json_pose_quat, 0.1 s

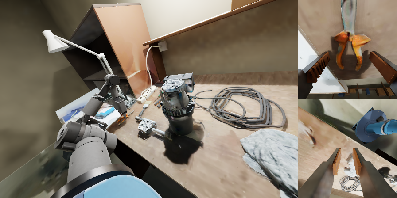R 369 -270 242, 0 0 -100, -73 68 0, 20. L 246 687 28, -17 -1 -99, 11 -99 -1, 68. Base. Head 57 42. Camera 206 37 441, 35 79 -50, 77 -55 -32
{"right": {"position": [0.369, -0.270, 0.242], "rotation": [0.002, -0.397, 0.918, 0.000], "gripper": 0.020}, "left": {"position": [0.246, 0.687, 0.028], "rotation": [0.001, -0.995, -0.055, 0.086], "gripper": 0.068}, "base": [0.000, 0.000, 0.000], "head": [0.990, 0.728]}

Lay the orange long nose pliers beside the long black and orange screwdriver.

{"left": {"position": [0.247, 0.687, 0.023]}}
